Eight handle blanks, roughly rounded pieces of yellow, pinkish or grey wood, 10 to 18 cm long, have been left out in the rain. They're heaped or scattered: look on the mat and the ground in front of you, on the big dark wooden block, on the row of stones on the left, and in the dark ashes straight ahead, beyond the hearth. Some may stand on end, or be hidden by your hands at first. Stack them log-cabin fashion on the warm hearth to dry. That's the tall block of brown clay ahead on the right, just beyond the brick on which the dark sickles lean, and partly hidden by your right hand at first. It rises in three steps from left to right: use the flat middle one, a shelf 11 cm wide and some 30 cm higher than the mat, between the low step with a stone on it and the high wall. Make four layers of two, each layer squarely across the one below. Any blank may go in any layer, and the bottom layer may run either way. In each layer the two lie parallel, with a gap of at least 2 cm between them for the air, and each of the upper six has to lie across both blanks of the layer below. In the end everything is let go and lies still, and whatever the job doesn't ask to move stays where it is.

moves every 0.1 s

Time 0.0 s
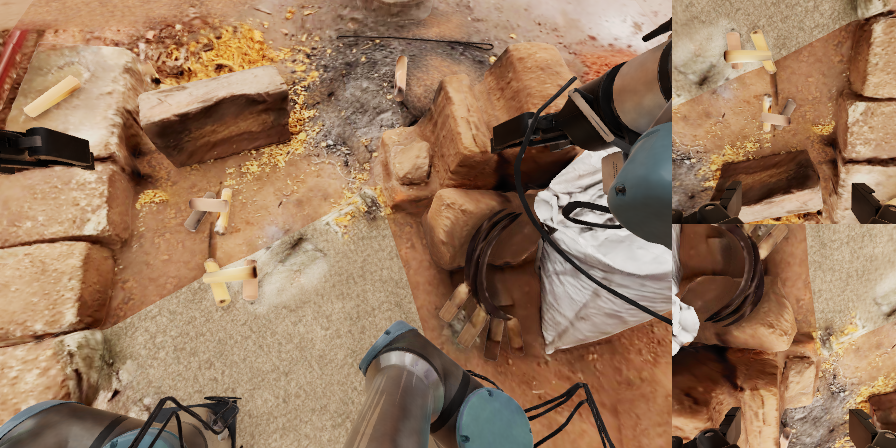C563 R573591331495589544400499491087 L416588314495588547401500488088

R499502506500500500482 L499506503500499499483
R498504512500500500482 L499511506499498498483
R496509529499500500482 L497527516497495495483
R493514545 L495542524495491492490
R490519567497502499495 L492562536491484487491
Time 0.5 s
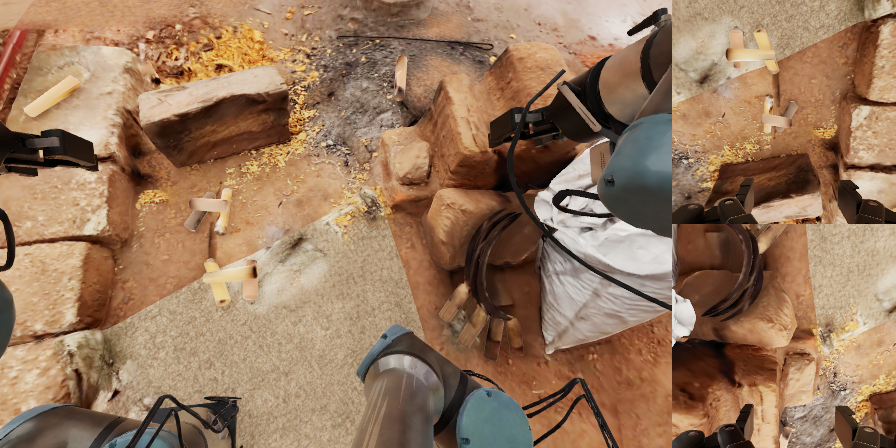C563 R573593337495590544400499491069 L415594317496589545401503485071

R487523584496503498500 L489577544488478482500
R484526597494504497500 L487588551484471476500
R482529605493504496500 L485595555481465472500
R481531609492505496500 L484598556478460470500
R481533611491506496500 L485600557476457468500
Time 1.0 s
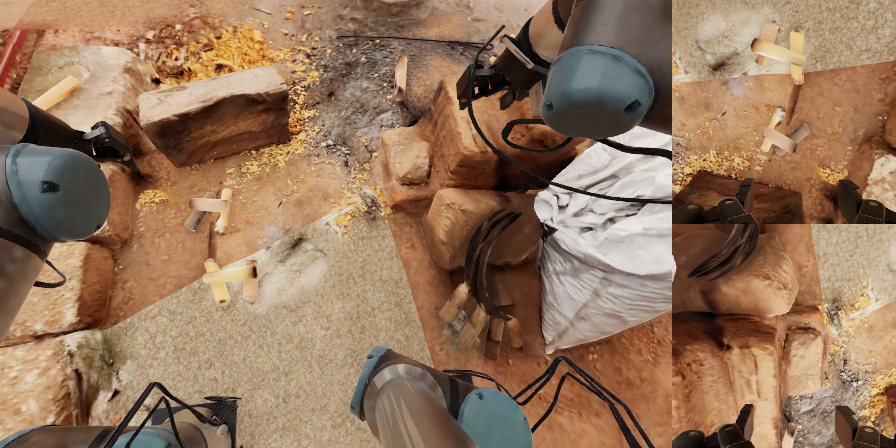C563 R569600365499593538400501494069 L411619332507595529414521454071

R481535611490506496500 L486600558475455468500
R482537611490506496500 L488600558474453468500
R483540610490507496500 L491601557473454469500
R484543609490507496500 L493602557473454470500
R485547607490507497500 L497603555474458473500
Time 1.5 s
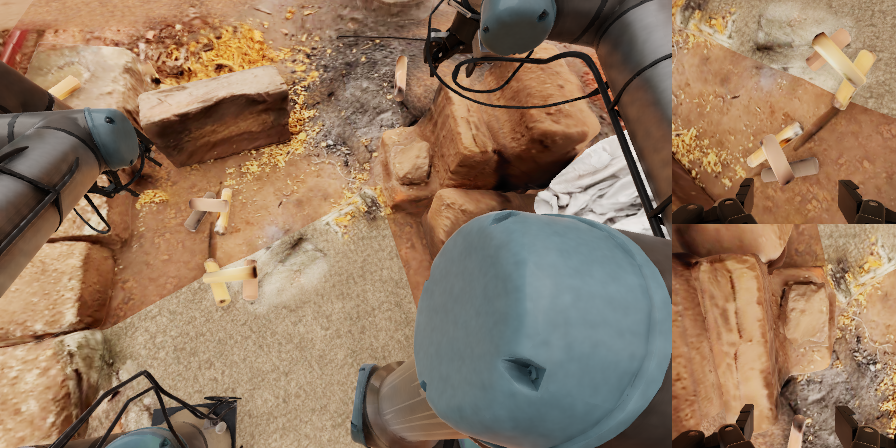C563 R564611398505596528400505501069 L408649350530595512455525415071

R486550606490507497500 L499604554475461475500
R487554604490507498500 L502597548479468480500
R488558602491506498500 L505589542483474483500
R489562599492506498500 L506571531488482488500
R491566597492506499500 L507555522492487492500
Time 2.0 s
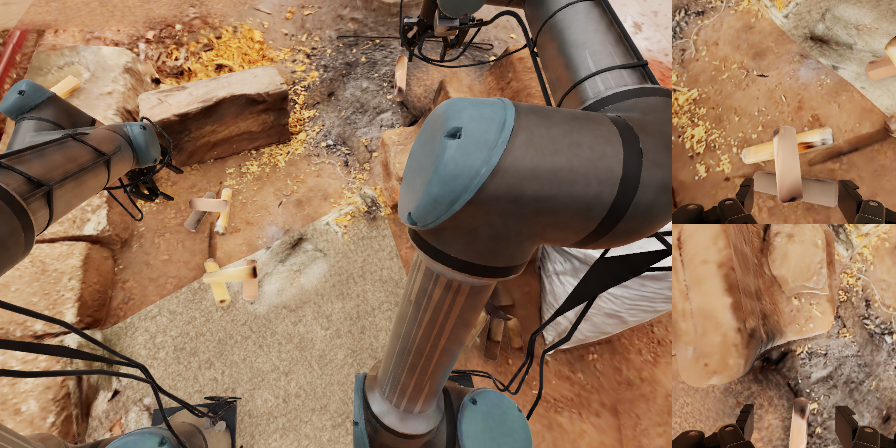C563 R560625427509598519400507507069 L409675363545589505487513402071

R492570593493505499500 L505535513495492495500
R494574590494505500500 L504521508497496497500
R496572579495504500500 L502511504498498498500
R497569568496503500500 L501506502
R498557549497502500500 L501503501
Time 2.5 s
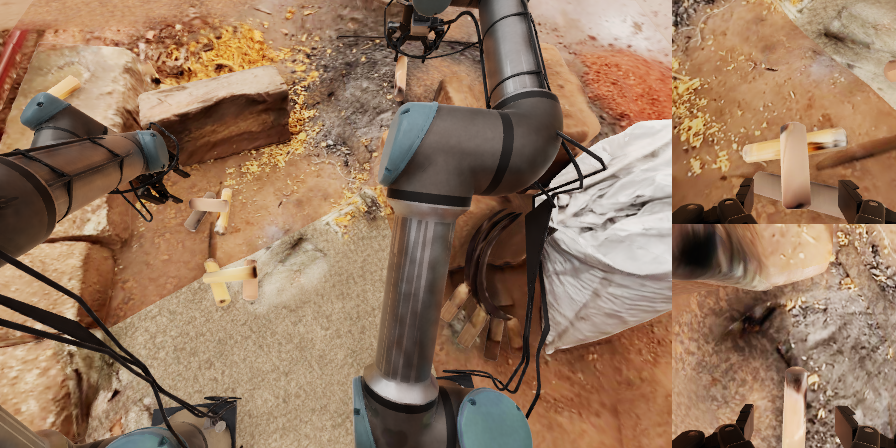C563 R559647456510599511401509511069 L410683366549587505494509401071

R499546534
R499532520
R500520511
R500511505
R500506502
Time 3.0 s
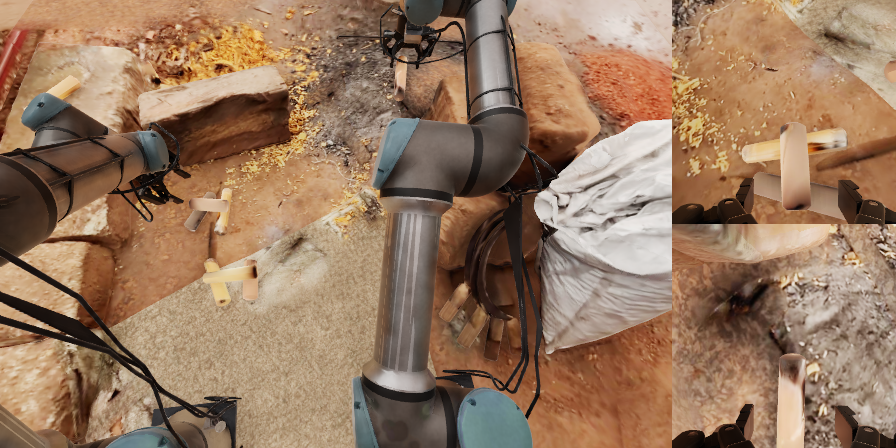C563 R558656462510599510401509512069 L410684366549587504494508401071

R500504501
R500503501
R500502501
hold
hold
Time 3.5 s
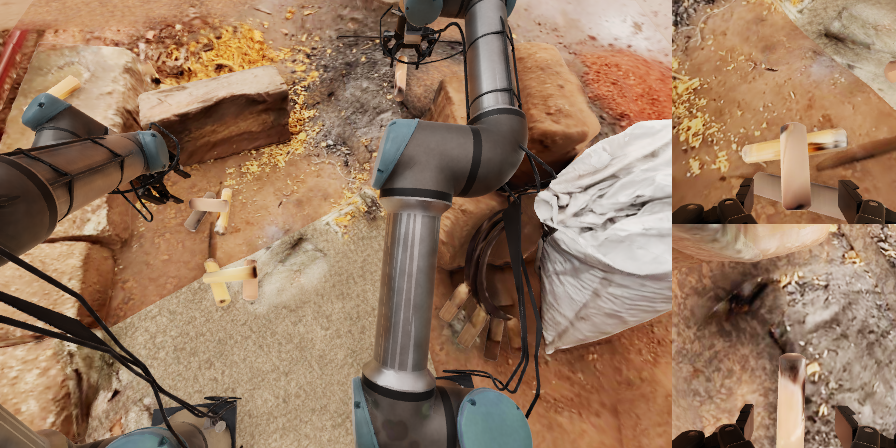C563 R558657463510599510401509512069 L410684366549587504494508401071

hold
hold
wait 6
R500504502 L502504500
R501509505 L504509499
R502522511504500500500 L512521499500499500500
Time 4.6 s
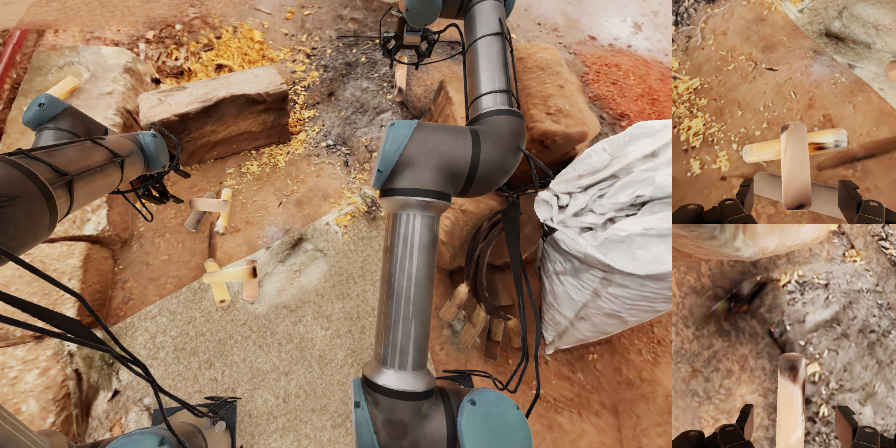C563 R558657463510599510401509512069 L410684366549587504494509401071

R504533517508500499500 L519534498500498499500
R505544519508500499500 L524542499
R506548518507500499500 L528548500
R506542514505500499500 L525543500
R506537510503500500500 L521536500
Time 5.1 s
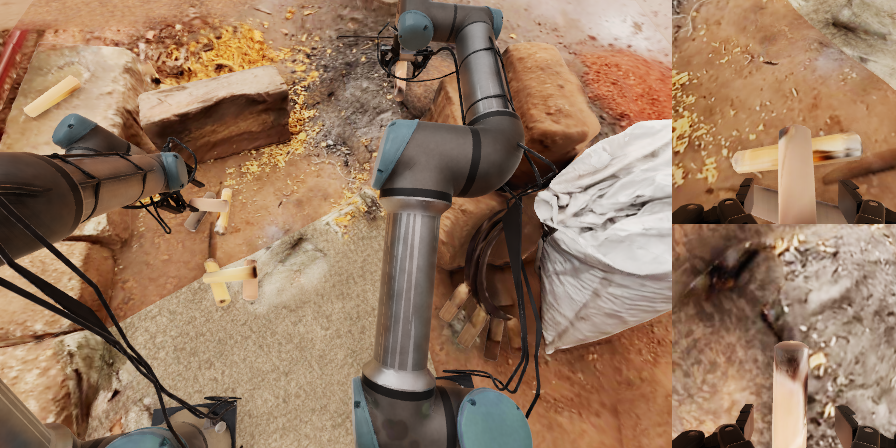C563 R559670468511598517401509513069 L417696366550587505496509400071

R505531506 L516528500
R504524504 L512521500
R503516503 L509514500
R502510502 L506509500
R501506501 L504505500
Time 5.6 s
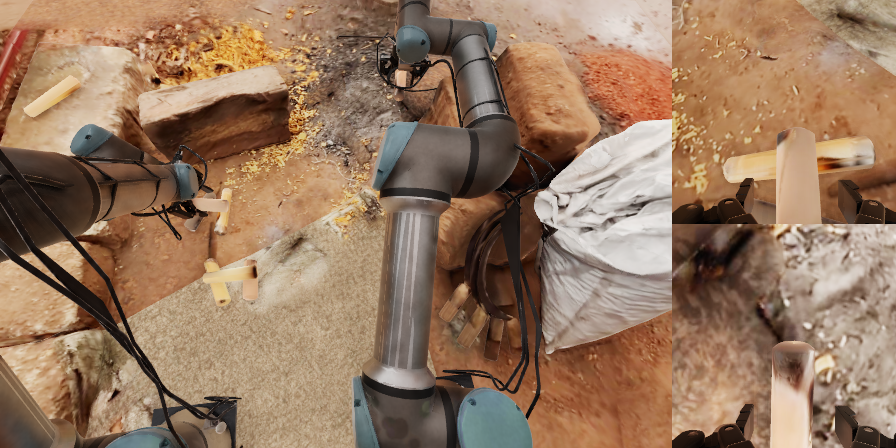C563 R560677470511598517401509513069 L420702366550587506496509400071

R501503500 L502503500
L502502499
hold
hold
hold
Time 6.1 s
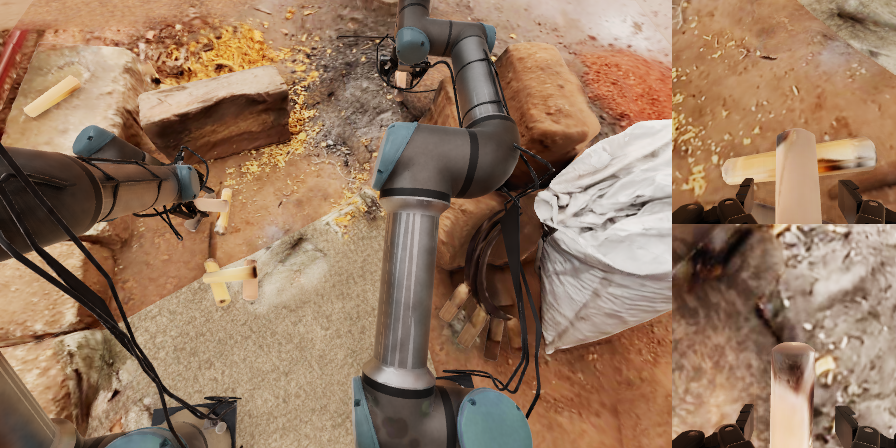C563 R560678470511598517401508513069 L421702366550587505496509400071

hold
hold
hold
hold
R500498501
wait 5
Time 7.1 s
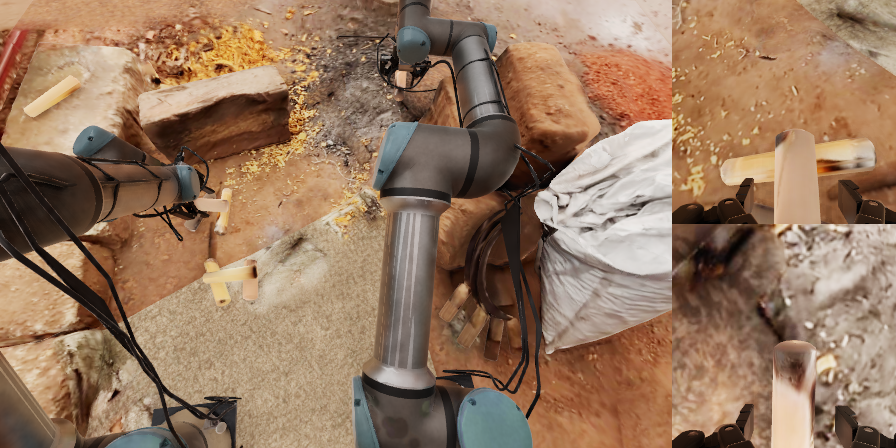C563 R561677470510598518401508513069 L421702366550587505496509400071

hold
hold
R500502499
R500502499
R500502499500500500460 L499499501500499500460
R500502499500500500460 L499499501500499500460
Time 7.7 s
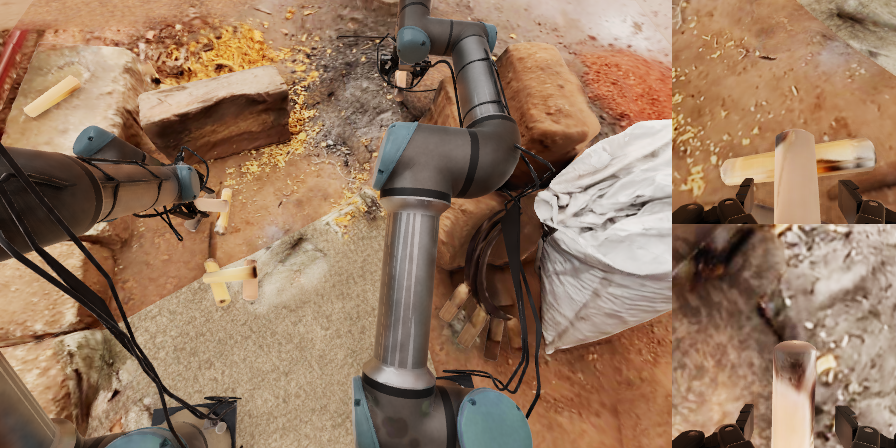C563 R561677470510598518401508513069 L421702366550587505496508400071

R500501500500500500460 L499499501500499500460
hold
R500498500500500500460 L500499501501500500460
R500498500500500500460 L500498501501500500460
R500493500500500500467 L499493500501500500466
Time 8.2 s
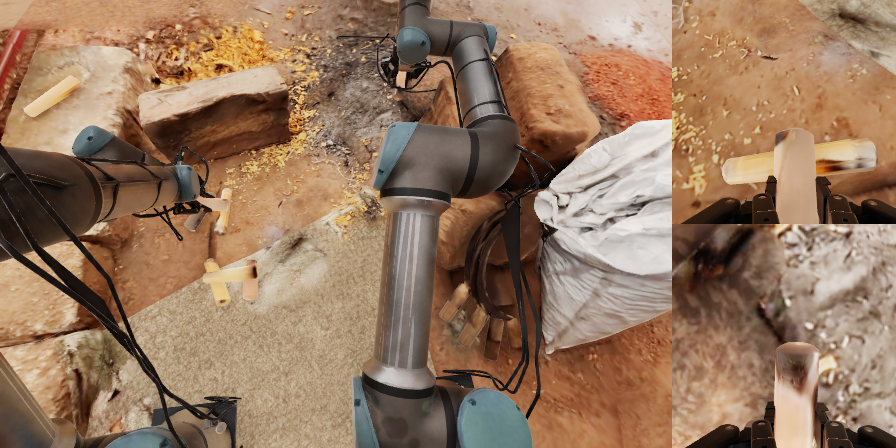C563 R561677470510598517401508513033 L421702367550587506497509400034

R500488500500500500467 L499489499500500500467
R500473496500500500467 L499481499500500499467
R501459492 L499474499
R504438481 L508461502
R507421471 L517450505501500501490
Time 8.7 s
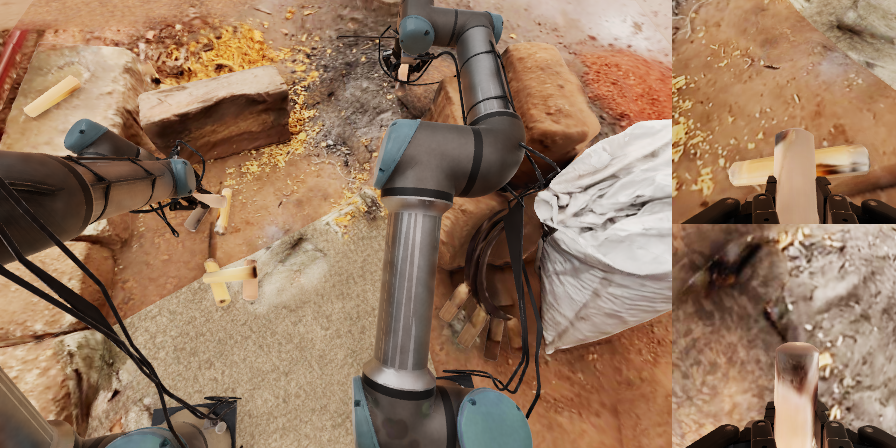C563 R561669468510598517401508513033 L421696366550586506497509400034

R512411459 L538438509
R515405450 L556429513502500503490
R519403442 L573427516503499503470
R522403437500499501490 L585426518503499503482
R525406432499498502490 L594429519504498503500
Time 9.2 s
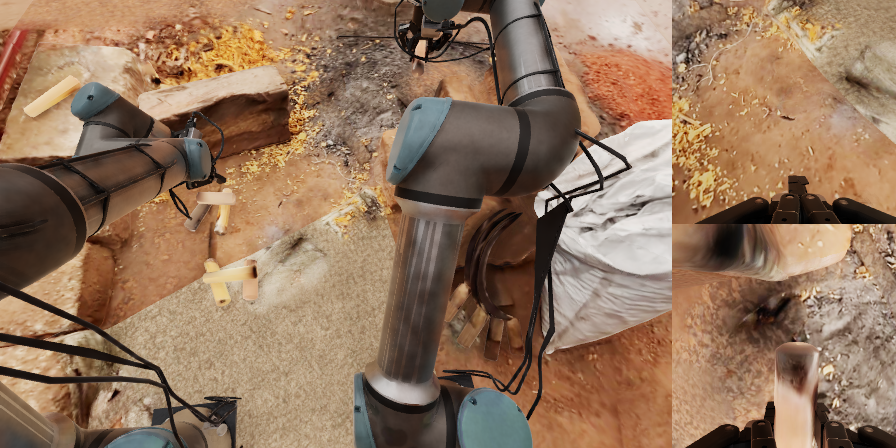C563 R566641453510598517401508512033 L438675371548587508497511401000

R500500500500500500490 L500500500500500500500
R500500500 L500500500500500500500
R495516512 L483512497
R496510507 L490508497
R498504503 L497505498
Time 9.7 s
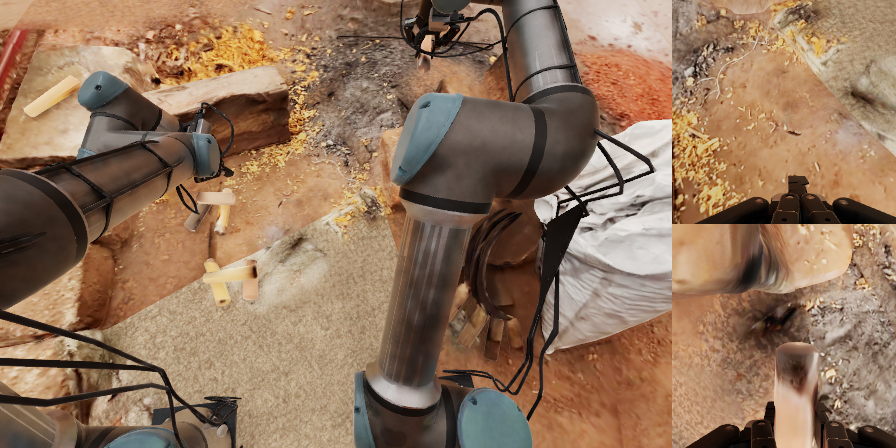C563 R567638451510598517401508512033 L441672372548587510498512401000

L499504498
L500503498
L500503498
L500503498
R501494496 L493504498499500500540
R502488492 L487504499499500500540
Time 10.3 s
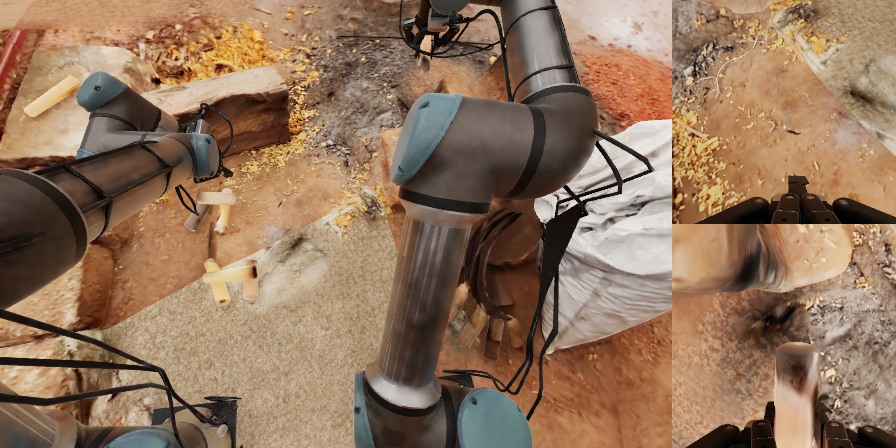C563 R566638451510598517401508512033 L440673372548587509498512401000

R508471479499499500490 L467508499497499500540
R513454467498498500490 L449510501496499501540
R521438450496498499490 L434515501493498501540
R528427436495497499490 L425520501491498501540
R534423424494496499490 L434525500491498501530
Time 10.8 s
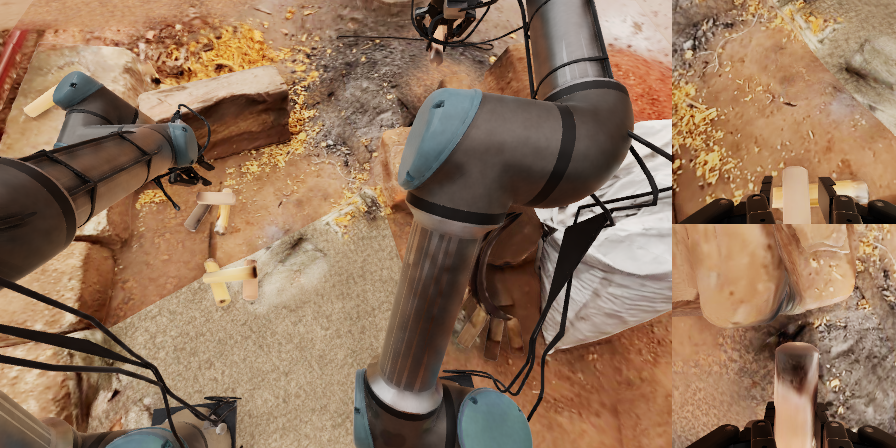C563 R571625441511598514401509510033 L425676372547588505499507400043

R539421415493496499490 L447528500492498501529
R543424409493495500490 L467529499493499501525
R546427406492495501490 L483529499495499501513
R550432403492494503490 L493522500497500501500
R551437401493494504490 L498515500
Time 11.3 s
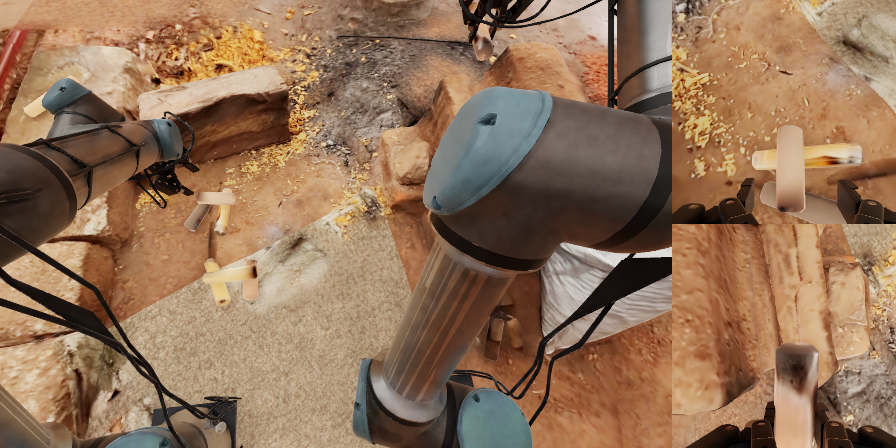C563 R583604417510599508401510505033 L415683372546589500501500400070

R554441399494494505490 L499509501
R555445398494494505490 L500505501
R556449398495494506490 L500503500
R557452397496495506490 L500502500
R554457404497496506490
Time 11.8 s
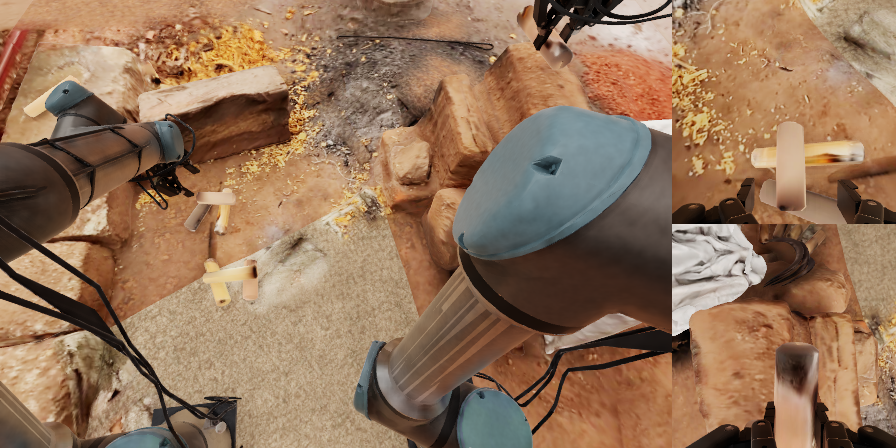C563 R602586384504600502400504498033 L415685372546589500501500400070

R551461411498496505490
R540469429498497504490
R531476445499498503490
R519485464
R511491478
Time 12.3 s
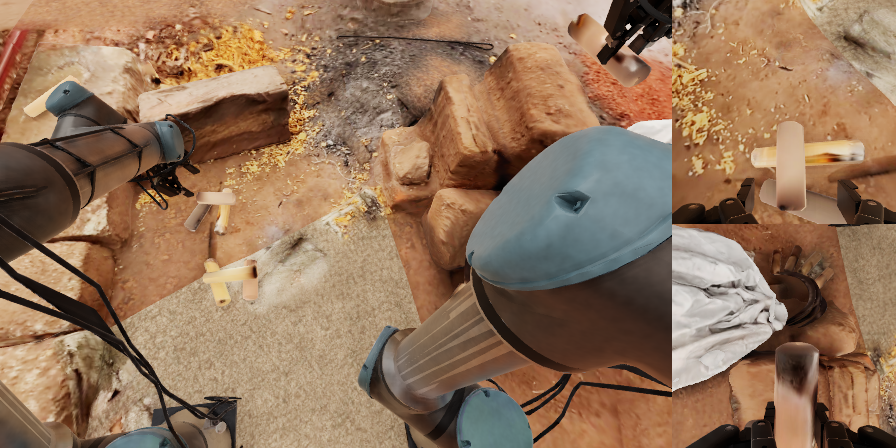C563 R613577365500600500400500495033 L415685372546589500500500400070

R505495488
R502497494
R500498496
R500499498
hold
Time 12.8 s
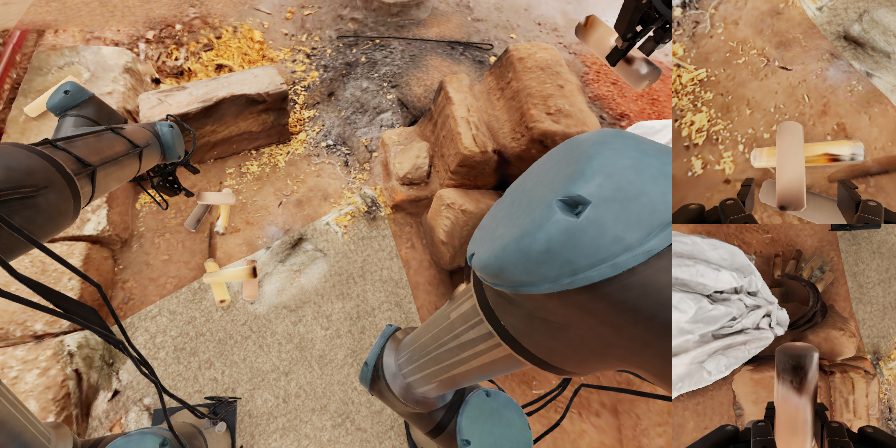C563 R615576362500600500400500495033 L415686372546589500500500400070

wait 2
L504506501
L507513501
L516530501500499501500
L524545501
L525549501
L525548500
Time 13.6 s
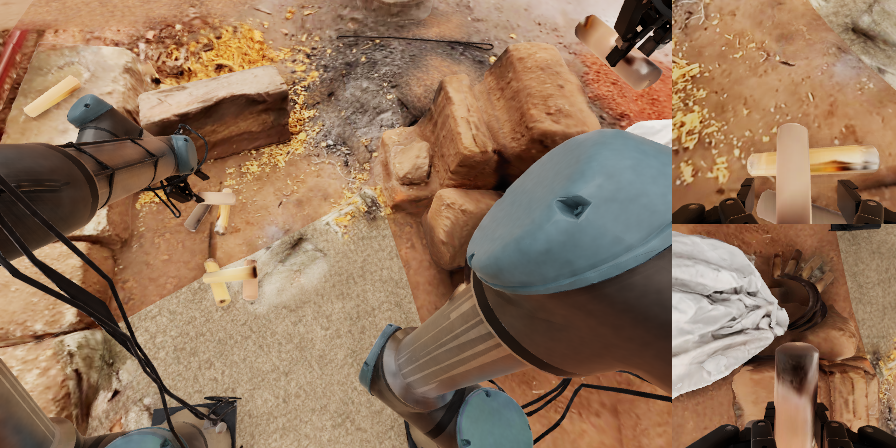C563 R615576362500600500400500495033 L420695372545589500501500400070

L520539500
L515530500
L510520500
L506512500
L503506500
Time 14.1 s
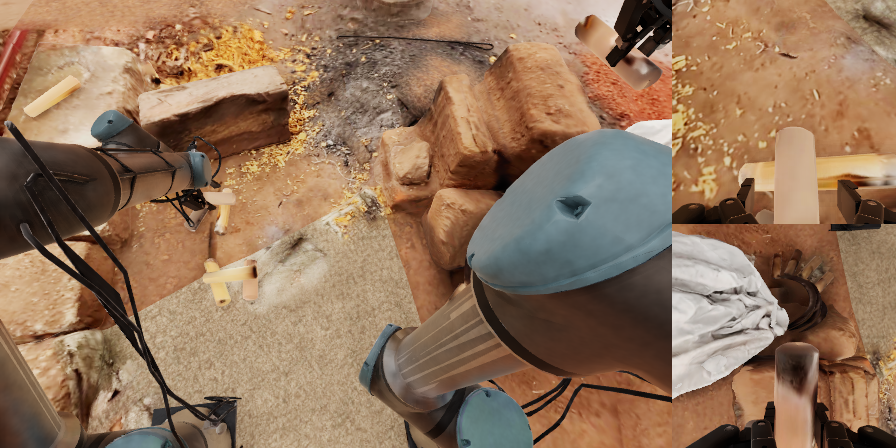C563 R614576362500600500400500495033 L424703372545589500501500400070

L501503500
hold
hold
hold
L500500500500500500460
L500500500500500500460
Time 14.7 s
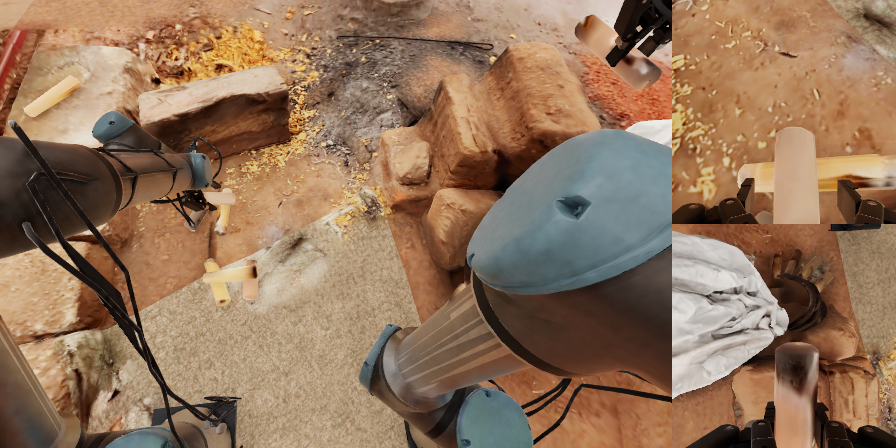C563 R614576362500600500400500495033 L424704372545589500501500400070

L500500500500500500460
hold
L500499500500500500460
L500499500500500500460
L500494500500500500466
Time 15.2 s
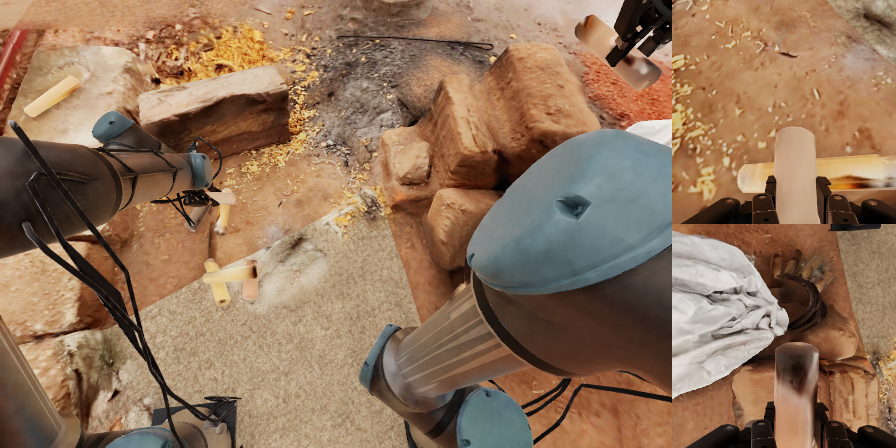C563 R614576362500600500400500495033 L424704372545589500501500400034

L499489500500500500466
L499480500500500500466
L498471501
L506458505
L514446508
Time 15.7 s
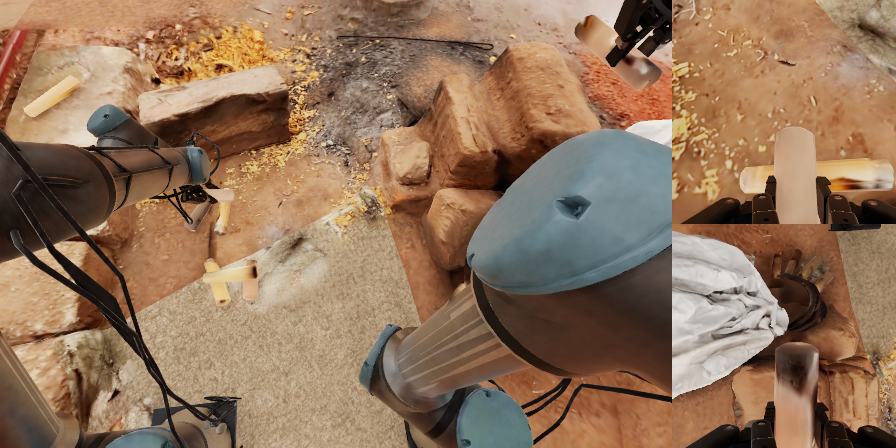C563 R614576362500600500400500495033 L424698372545589500501499400034

L534433511499500501490
L551423513
L568419514498501501490
L579418514
L589421514
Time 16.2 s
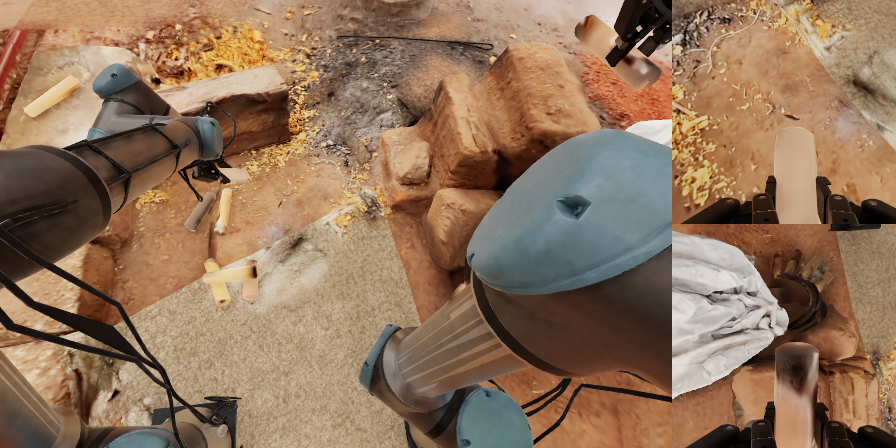C563 R614576362500600500400500495033 L440677376544590498501498400034

L595425515498500501490
L599429515
L602433516
L605436517
L606439517501500499490
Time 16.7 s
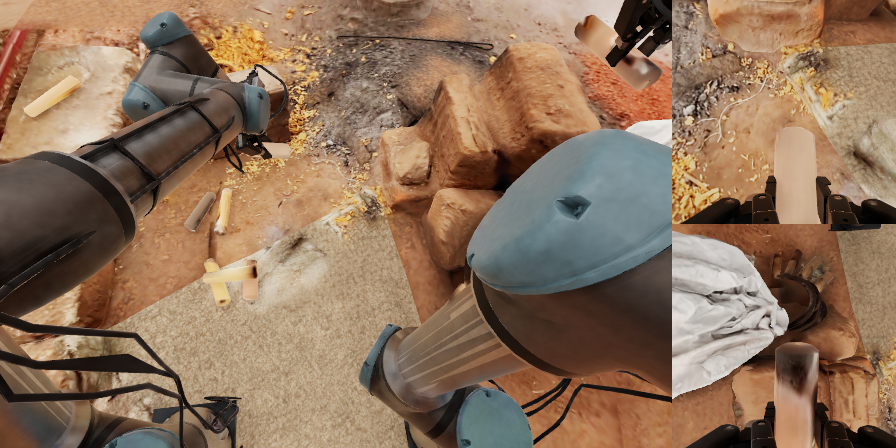C563 R614576362500600500400500495033 L470657381544590497501496400034

L608442518
L609444518503500498490
L610446519504499498490
L611450519505499498490
L612452520505499498490
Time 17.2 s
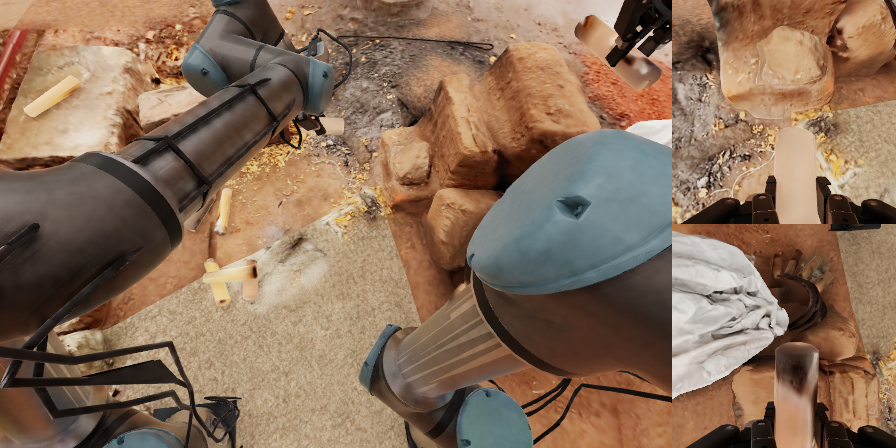C563 R614576362500600500400500495033 L502640387545589499501499400034

L613454520506499497490
L614455521506499497490
L614457521506499497490
L615459521506498497490
L615461521506498497490
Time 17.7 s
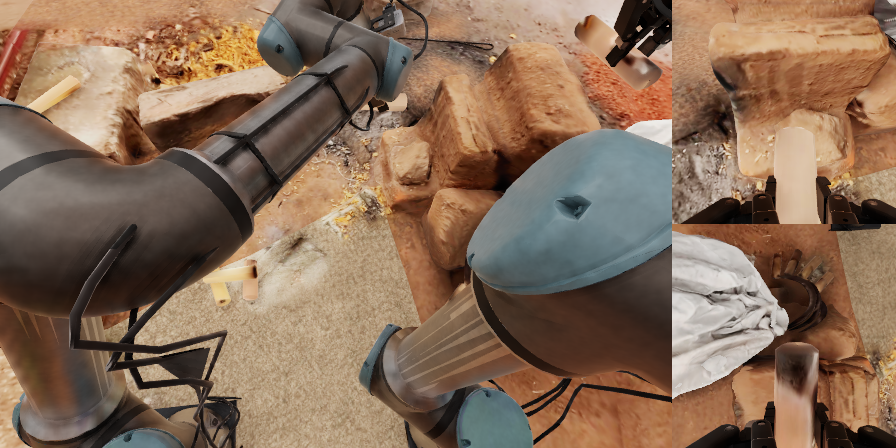C563 R614576362500600500400500495033 L536627394547588506502505400034

L615464521504499498490
L616467521503499499490
L608472520
L599478518
L578487513
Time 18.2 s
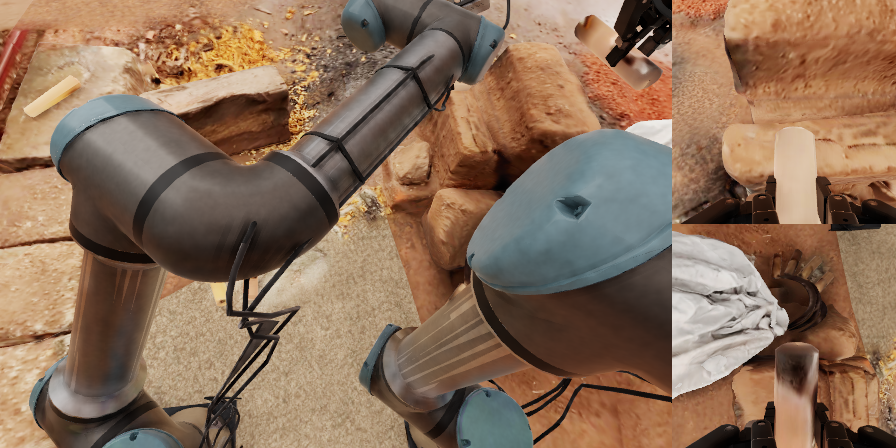C563 R614576362500600500400500495033 L567618400548587509504508400034

L559495510
L537499506
L522500503
L511500501
L505500500
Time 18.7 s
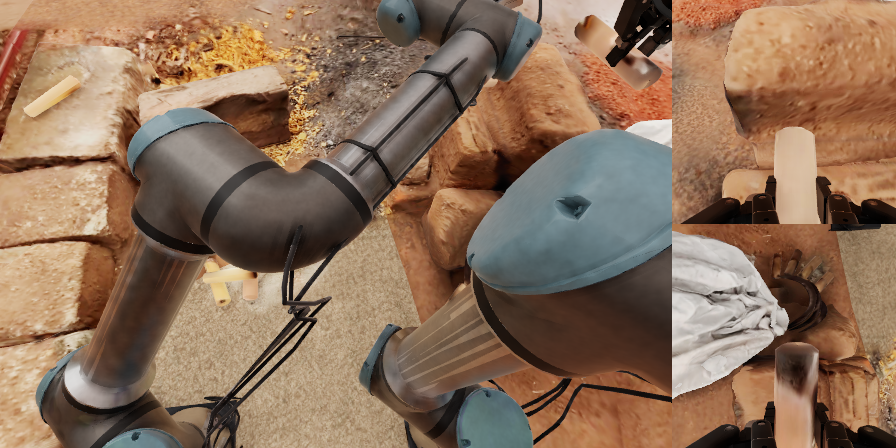C563 R614576362500600500400500495033 L581617402548587509504508400034

L502500500
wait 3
L500506500
L498513500
L498520501
L498524500
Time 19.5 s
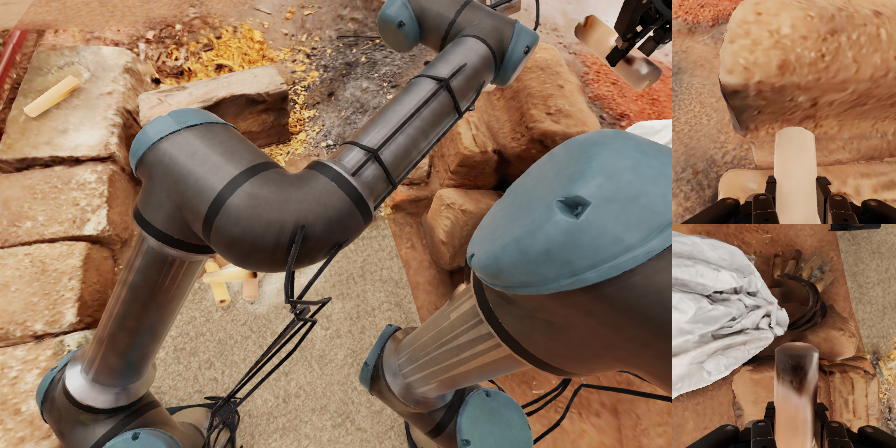C563 R614576362500600500400500495033 L581620402548587509504508400034

L498520500
L498515500
L498510500
L499504500
hold
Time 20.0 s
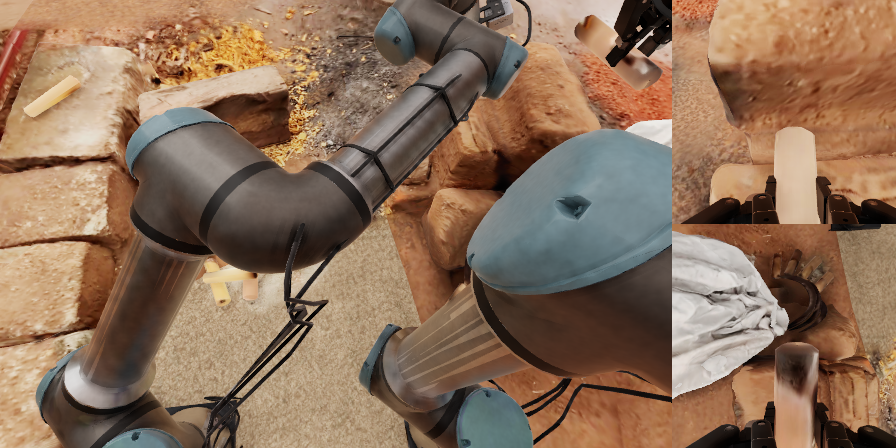C563 R614576362500600500400500495033 L581625402548587509504508400034

hold
hold
hold
L499500500500500500514
L498500500500500500511
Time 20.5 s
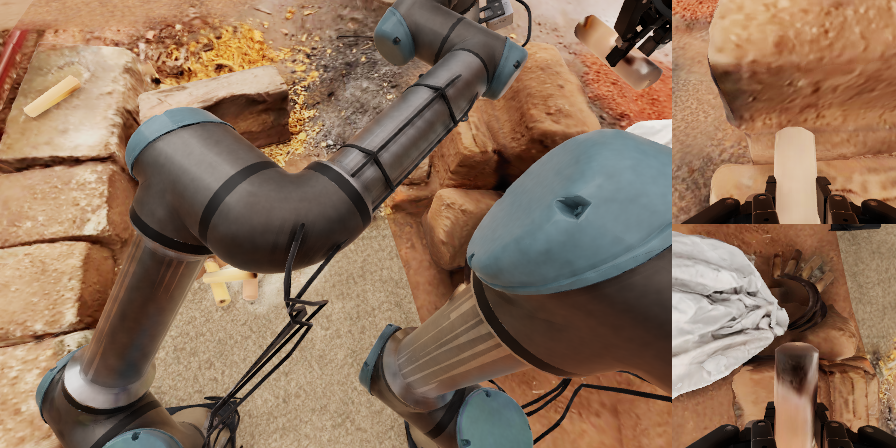C563 R614576362500600500400500495033 L581625402548587509504508400034

L498500500500500500511
L498500500500500500511
L495494499500500500511
L492487499
L484476497
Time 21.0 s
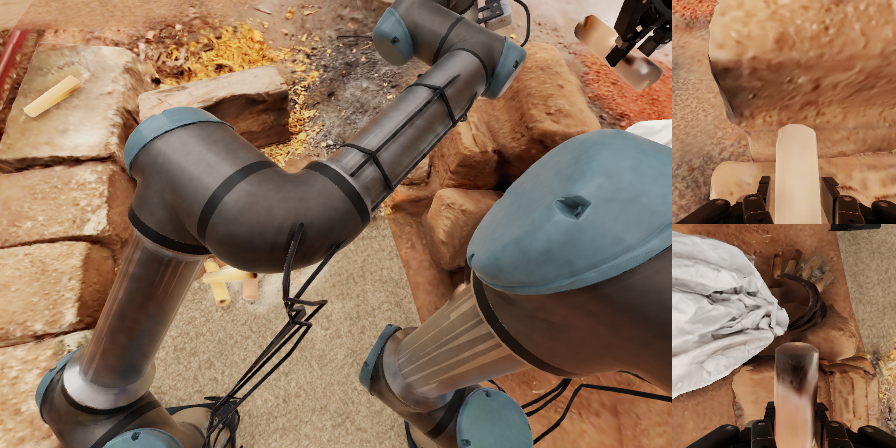C563 R614576362500600500400500495033 L581626402548587509504508400045

L477466495
L460467489500497500500
L445471484499495500500
L425485478499492500522
L409498474498489500522
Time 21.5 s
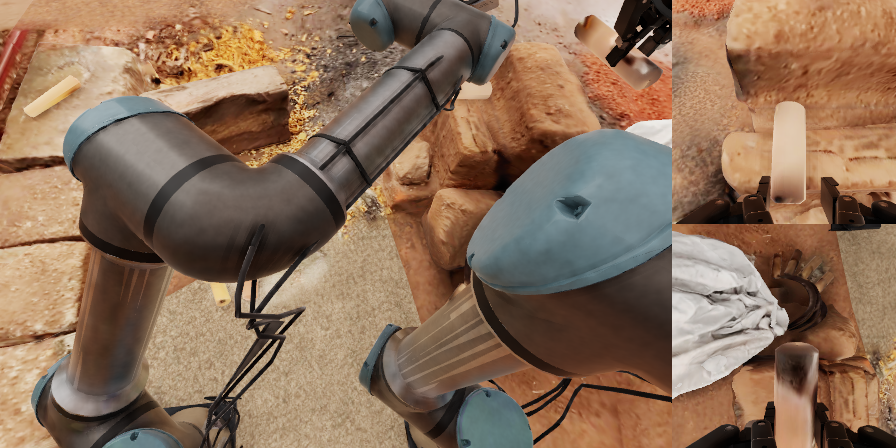C563 R614576362500600500400500495033 L567617399548587510507507401045

L398513471498485500522
L391524470497483500522
L388532469497480500513
L387537469496478500500
L387541470495476500500
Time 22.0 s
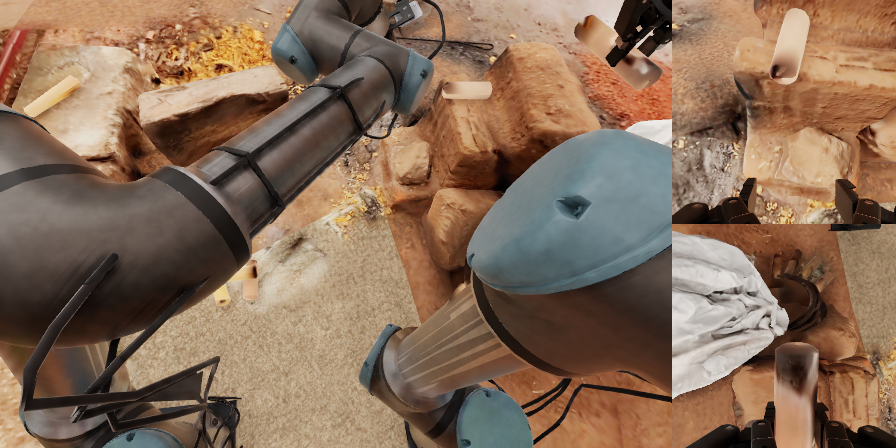C563 R614576362500600500400500495033 L535625391545588516525504403067

L388544471495474500500
L388546471494473500500
L389547472493472500500
L389548472493472501500
L389549473492471501500
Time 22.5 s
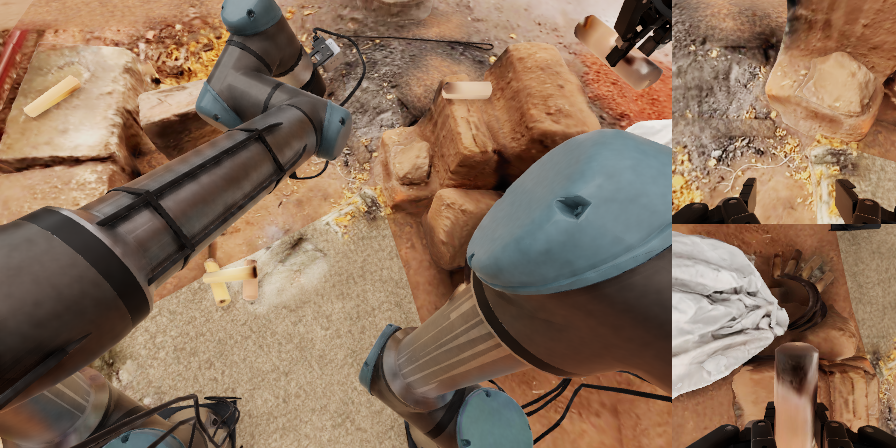C563 R614576362500600500400500495033 L501639382539589521551498414067

L390550473492471501500
L390551474492471501500
L391552474491471502500
L391553474491471502500
L392554474491472503500
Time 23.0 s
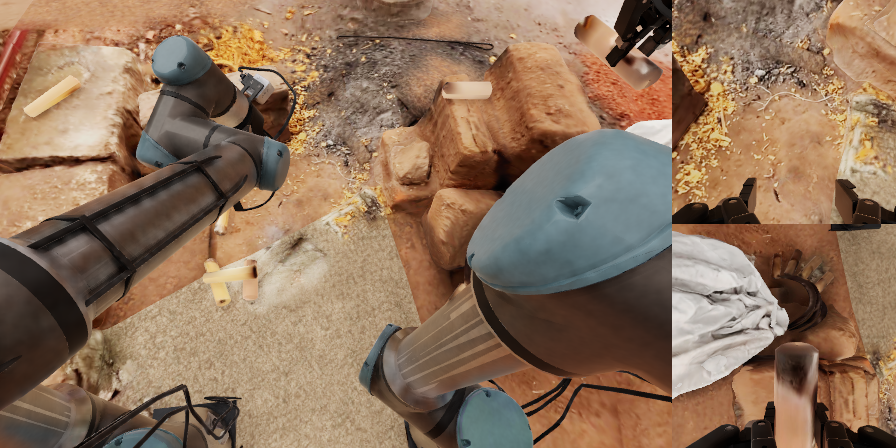C563 R614576362500600500400500495033 L468655375531592524575492434067

L392554474492473503500
L392555475492474503500
L393557475492475503500
L394560476493477503500
L395561476493479503500
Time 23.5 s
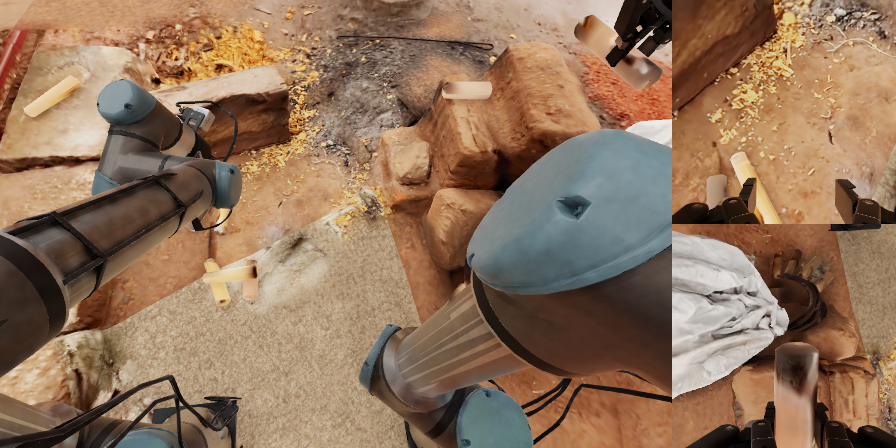C563 R614576362500600500400500495033 L436672368522595523590490457067

L403558478494483503500
L412556480495486503500
L433547485496490502500
L451539490498493501500
L470526494499495501500
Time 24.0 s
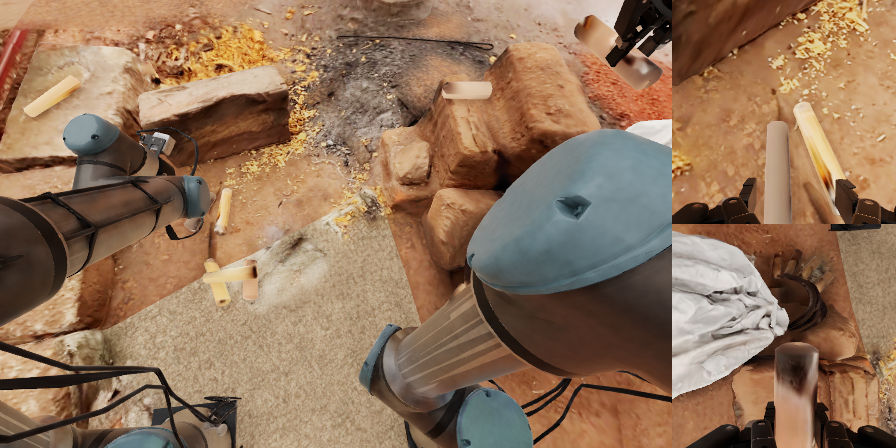C563 R614576362500600500400500495033 L412687363516596521595491470067

L483516497
L491509498
L495505499
L498502499
hold
